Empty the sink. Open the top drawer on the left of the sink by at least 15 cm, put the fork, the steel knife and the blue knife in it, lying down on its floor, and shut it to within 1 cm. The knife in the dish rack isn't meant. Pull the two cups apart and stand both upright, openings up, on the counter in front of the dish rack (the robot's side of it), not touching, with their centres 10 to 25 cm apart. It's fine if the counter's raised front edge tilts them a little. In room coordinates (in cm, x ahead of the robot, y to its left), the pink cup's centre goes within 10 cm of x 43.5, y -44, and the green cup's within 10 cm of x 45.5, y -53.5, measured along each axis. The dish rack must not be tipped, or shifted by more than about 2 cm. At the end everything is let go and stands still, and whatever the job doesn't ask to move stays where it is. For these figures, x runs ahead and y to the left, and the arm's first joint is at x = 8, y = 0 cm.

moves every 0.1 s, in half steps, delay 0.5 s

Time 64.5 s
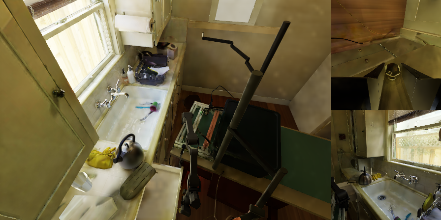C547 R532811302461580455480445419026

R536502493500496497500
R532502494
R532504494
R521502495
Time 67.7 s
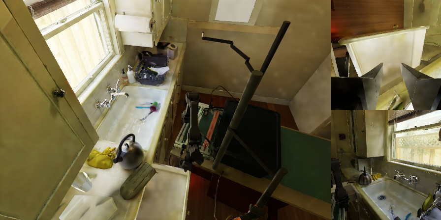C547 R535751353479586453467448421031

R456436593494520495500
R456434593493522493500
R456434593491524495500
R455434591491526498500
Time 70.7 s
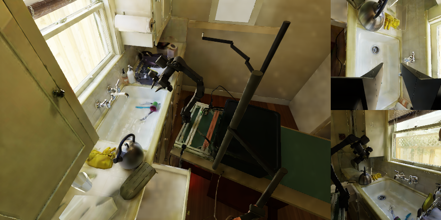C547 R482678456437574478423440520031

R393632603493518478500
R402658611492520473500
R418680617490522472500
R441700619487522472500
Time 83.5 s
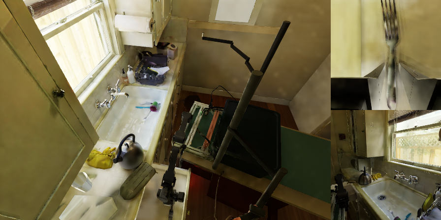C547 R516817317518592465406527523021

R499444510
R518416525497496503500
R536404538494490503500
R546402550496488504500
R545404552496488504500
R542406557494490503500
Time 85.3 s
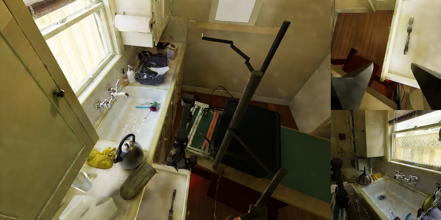C547 R532755354517588456402520504083

R472434593492514506500
R468436592492518506500
R465436592493522507500
R460434591493526507500
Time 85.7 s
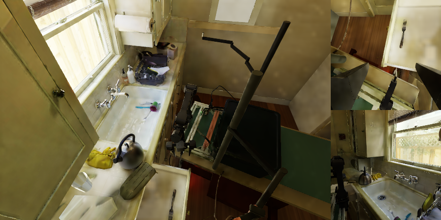C547 R529739372512586451402517507086

R459434590493528507500
R459436590493532507500
R459436590495536509500
R459438584496538510500
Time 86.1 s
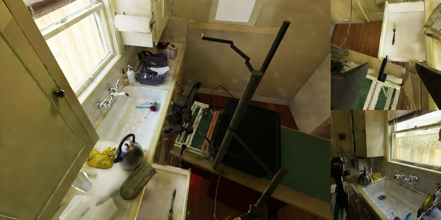C547 R522726391501584445403513518086

R460440580496538510500
R462442574498540509500
R464444573498540509500
R464446570499538507500
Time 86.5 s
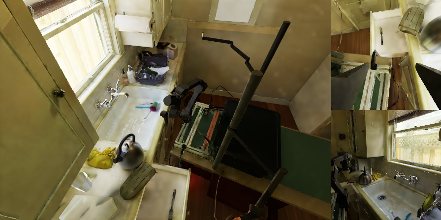C547 R514713410484581443409510539086

R464446570499538507500
R466446567499538507500
R468446565500538508500
R471454552500530506500
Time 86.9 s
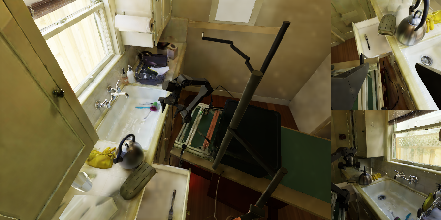C547 R506701425464578449422506563086

R479464541502524504500
R490482520501512501500
R496494507
hold
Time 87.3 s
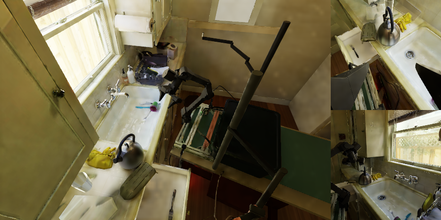C547 R499690439448575460442502581086

hold
hold
hold
R496502502
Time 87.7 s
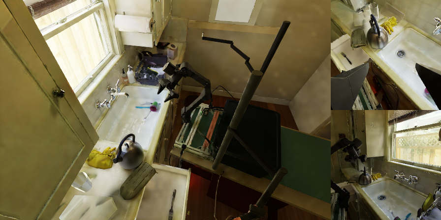C547 R497685444443575466450501587086

R482506511506500500500
R462516524514498496500
R442524540522496493500
R427534553527496492500
R417546568531494487500
R409558582533492484500
R408572595537488480500
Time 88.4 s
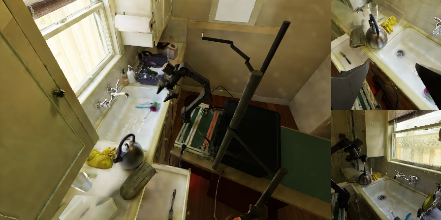C547 R493687447444577469450498587086

R410588608537484477500
R418604617537480471500
R428616627535478467500
R443630632534476463500
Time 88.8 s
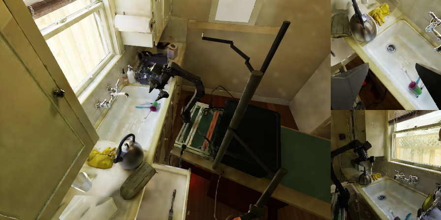C547 R477695459452586483445485582086

R457640634528472460500
R477648633524470459500
R496652626519470458500
R513654617513470455500
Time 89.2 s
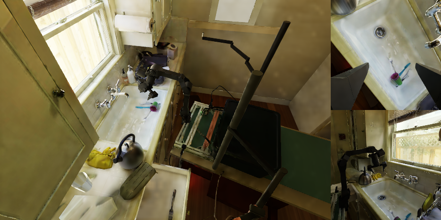C547 R458719485473596503429478567086

R526650605508470456500
R537642593504470460500
R546632580501472463500
R548618566498476466500
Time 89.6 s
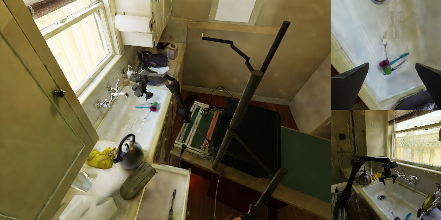C547 R453746508495599513414489550086

R548602552496480472500
R541580538496482478500
R532558524496486483500
R519534515498492490500
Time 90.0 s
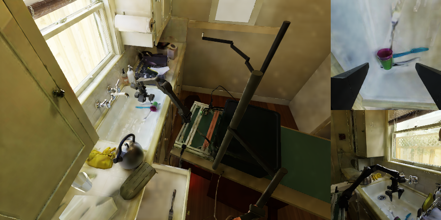C547 R460775526519596518406513532086

R507514504
hold
hold
hold
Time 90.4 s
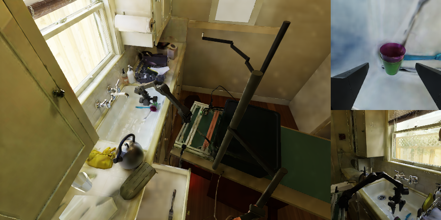C547 R469793534532593519406529519086

hold
hold
hold
R501530501
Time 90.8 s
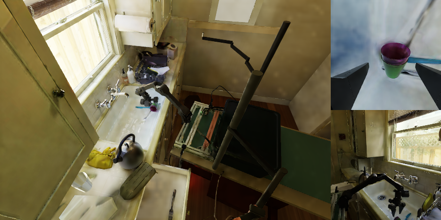C547 R470795535534592519406531518086

R511590502501504499500
R516608501
R513564498
R501514499
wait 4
